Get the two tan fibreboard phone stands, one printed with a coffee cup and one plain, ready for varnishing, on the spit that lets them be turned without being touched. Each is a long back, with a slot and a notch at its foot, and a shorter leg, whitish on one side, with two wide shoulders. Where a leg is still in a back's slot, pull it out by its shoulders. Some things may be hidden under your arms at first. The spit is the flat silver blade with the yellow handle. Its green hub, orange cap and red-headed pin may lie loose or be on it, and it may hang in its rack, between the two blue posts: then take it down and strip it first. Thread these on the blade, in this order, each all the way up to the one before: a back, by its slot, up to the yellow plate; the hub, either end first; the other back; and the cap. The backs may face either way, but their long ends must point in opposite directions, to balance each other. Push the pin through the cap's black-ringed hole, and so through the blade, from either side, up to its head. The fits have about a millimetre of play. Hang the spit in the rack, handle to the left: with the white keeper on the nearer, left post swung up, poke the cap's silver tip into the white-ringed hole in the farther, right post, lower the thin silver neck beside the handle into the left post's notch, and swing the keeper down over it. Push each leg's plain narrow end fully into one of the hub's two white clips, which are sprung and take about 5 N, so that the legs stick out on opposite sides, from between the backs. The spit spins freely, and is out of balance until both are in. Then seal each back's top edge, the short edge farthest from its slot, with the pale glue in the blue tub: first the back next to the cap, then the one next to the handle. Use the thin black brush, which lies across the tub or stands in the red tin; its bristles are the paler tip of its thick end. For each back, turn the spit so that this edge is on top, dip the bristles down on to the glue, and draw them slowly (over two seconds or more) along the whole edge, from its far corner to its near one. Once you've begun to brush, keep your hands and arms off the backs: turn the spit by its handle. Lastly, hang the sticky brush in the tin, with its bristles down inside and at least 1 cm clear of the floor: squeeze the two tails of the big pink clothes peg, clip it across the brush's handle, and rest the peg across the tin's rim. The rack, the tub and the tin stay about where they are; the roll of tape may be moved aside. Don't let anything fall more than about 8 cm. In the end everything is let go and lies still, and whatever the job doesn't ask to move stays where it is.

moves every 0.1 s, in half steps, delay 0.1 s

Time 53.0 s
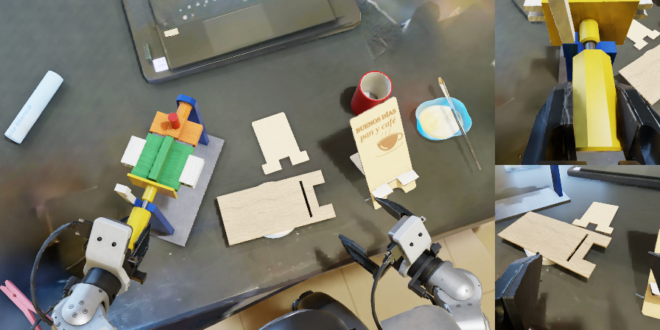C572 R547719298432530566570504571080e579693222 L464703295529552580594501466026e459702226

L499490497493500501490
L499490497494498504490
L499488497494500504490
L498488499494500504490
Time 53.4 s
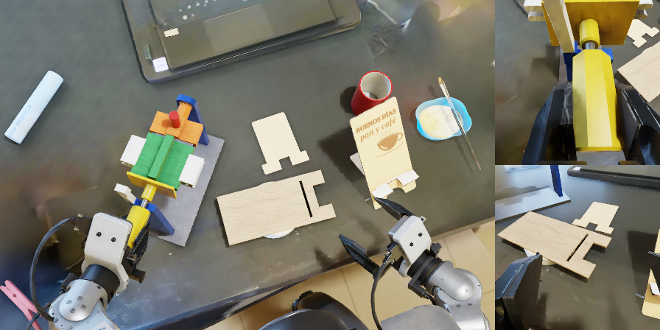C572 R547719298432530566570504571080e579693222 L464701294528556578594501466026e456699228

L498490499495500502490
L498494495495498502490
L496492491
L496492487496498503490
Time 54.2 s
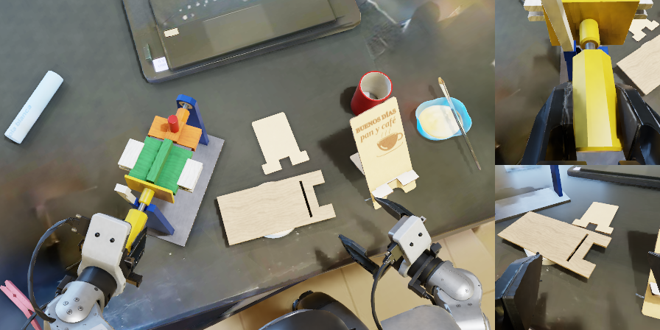C572 R547719298432530566570504571080e579693222 L463699292526560576594502466026e453695228

L502492487
L503492495
L496494498
L492496498
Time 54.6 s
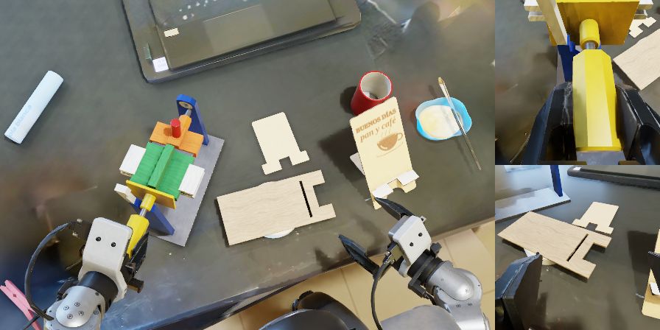C572 R547719298432530566570504571080e579693222 L464698290527561574594500466026e450691225

L489496499
L489494499
L489494499
L489496499
L488496501
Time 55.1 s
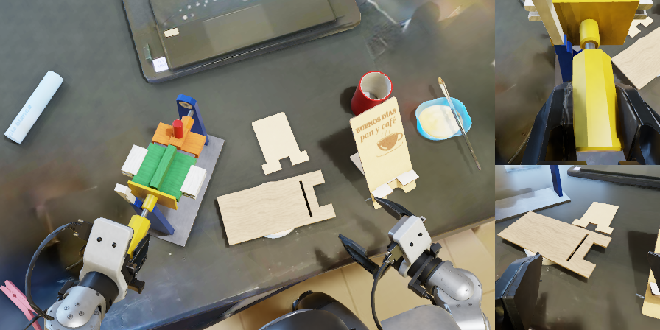C572 R547719298432530566570504571080e579693222 L465698290528561574594500465026e450691225

L488494501
L488496501
L489496499
L488494501
L488494501
L488496501
L489496499
L489496499
L489494499
L489496499
L489496499
L488494501
L488496501
L489496499
L489496499
L489496499
L489494499
L494492499
L496490498
L513482491504498500490
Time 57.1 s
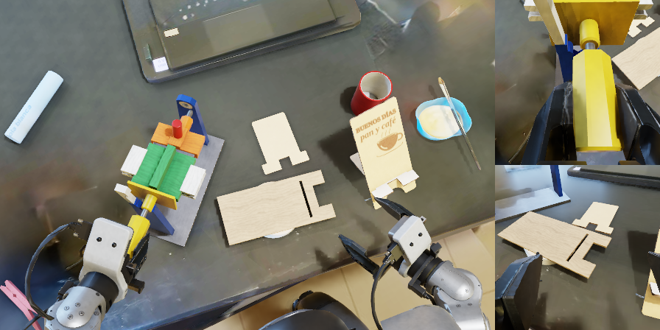C572 R547719298432530566570504571080e579693222 L465698290527562574594500465026e450691225

L527474487505498498490
L541470480513498497490
R497498501 L549470478515500496490
R492494503498496504500 L536474482522502504490
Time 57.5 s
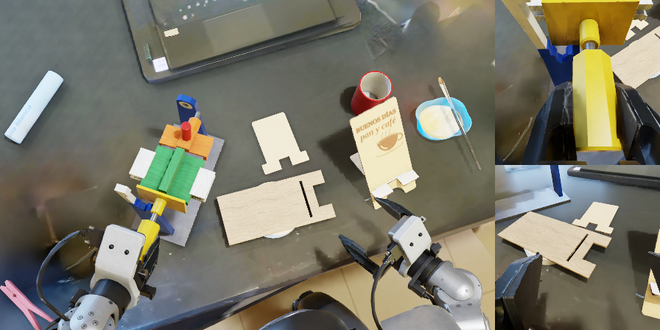C572 R547719298432530566570504571080e579694222 L469696287526560576594502467026e449689223

R487490504497494505500 L523474489527504513490e501504467
R482486504495492506493 L499482502530502526490e504506462
R480482504495492506493 L483486512531500536490
R479482505495490506493 L484488523537502538490
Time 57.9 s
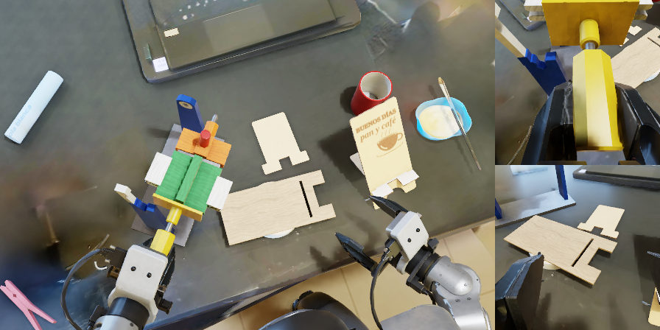C572 R544718299428530563568506573076e580694224 L474694285524552582592514464026e450691218

R479482505494492508500 L482492527536502540490
R479484505494492508495 L484496528538502541490e504492442
R480482504495492506500 L491496527540506540490e506490447
R482482504496492507495 L499502520540506540490
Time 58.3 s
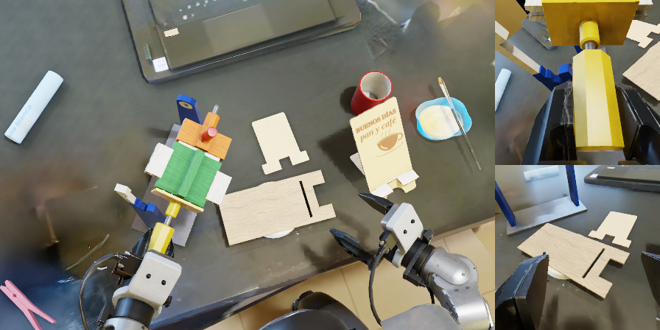C572 R540715300423528558562512577068e583695227 L472697288517540590585541466026e452692209

R482482504496492507500 L505500516541506538490
R481484506495492506494 L509500509540504540490
R479484505495492506500 L513502502540504540490
R482484504495492506494 L512498495538504541490
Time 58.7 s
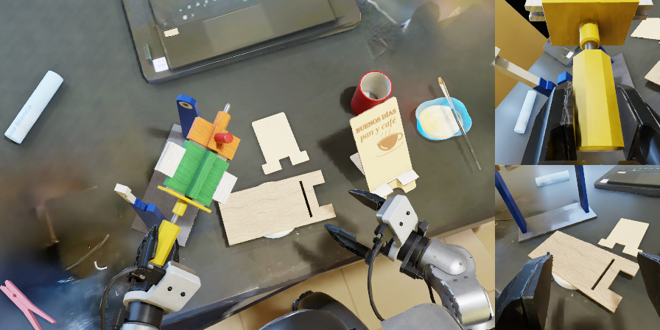C572 R537712301419527553558516580062e584695231 L474699290514524596573563474026e454692202

R482482504494492508500 L512494490538502541490
R482482504495492506495 L508488488535500542490
R479482505495492506500 L505486489535498542490
R479482505495492506495e517496529 L504484488533498541490
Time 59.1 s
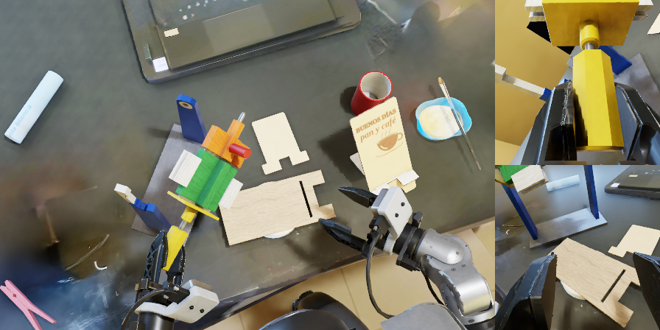C572 R534709301416526548553520582056e586696234 L476699288511510599558580485026e455692198

R479482505495490506500e516496530 L503486490533496541490
R478480504496490509494 L505488489532496543490
R478480504495492511500 L504490491533496541490
R481482506494492508494 L507492490531496540490
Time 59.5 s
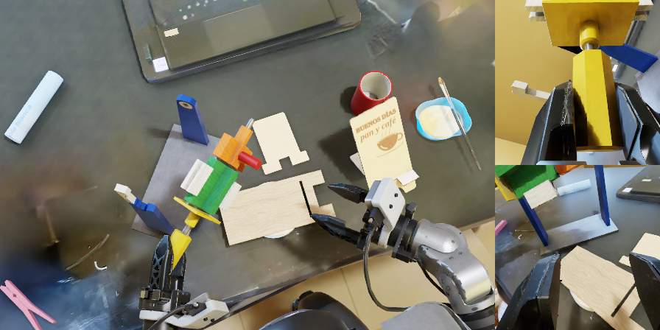C572 R529706302412523542547525585049e588696240 L477698287510494599534594502026e457693198

R481482506493492505500 L509494491532496538490
R481482506493492505495 L512494490534494539490e521526499
R482484504493492505500 L509496491536494540490e522528500
R484482505495492506495 L509496491536494540490
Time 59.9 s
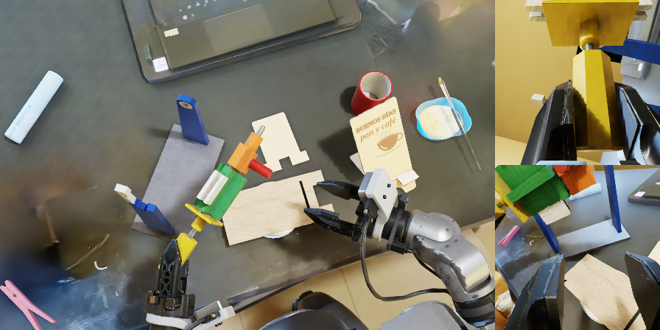C572 R526703302409521537542529586044e588697245 L479699286510481598516597517026e459696198

R486484506495494506500 L510500489533494541490
R491490504496496504500 L506496492524496528490
R491490504496496503500e509492518 L504496493521496524490
R492488507498496504500e510490521 L503494495522498522490
